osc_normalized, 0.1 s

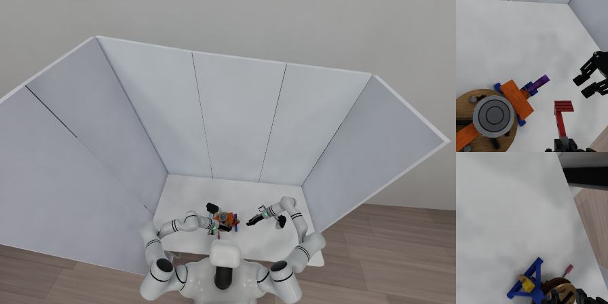R 314 -154 164, -9 61 -78, -71 51 48, 28. L 272 -24 186, 11 -58 -81, -51 -73 45, 9. Camera -51 -41 1334, 63 2 -77, 2 -100 -2

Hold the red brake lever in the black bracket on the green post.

[0.001, -0.002, 0.000, 0.000, 0.000, 0.000, 0.10, 0.004, 0.063, 0.003, -0.022, -0.066, -0.097, 1.00]
